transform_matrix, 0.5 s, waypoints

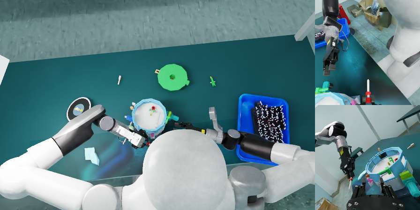R 301 -55 179, 32 95 1, 78 -26 -57, 34. L 241 92 181, -26 -64 -72, -83 54 -18, 12. Camera 8 51 1260, 36 -2 -93, -9 -100 -1
right matrix: 0.539 0.778 0.324 0.301 -0.191 -0.261 0.946 -0.055 0.820 -0.572 0.008 0.179; gripper: 0.034
left matrix: -0.501 -0.825 -0.262 0.241 -0.548 0.536 -0.642 0.092 0.670 -0.178 -0.721 0.181; gripper: 0.012

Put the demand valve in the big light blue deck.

right matrix: 0.540 0.777 0.324 0.301 -0.191 -0.261 0.946 -0.055 0.820 -0.572 0.007 0.178
left matrix: -0.830 -0.537 -0.153 0.290 -0.416 0.777 -0.473 0.080 0.372 -0.329 -0.868 0.268; gripper: 0.000
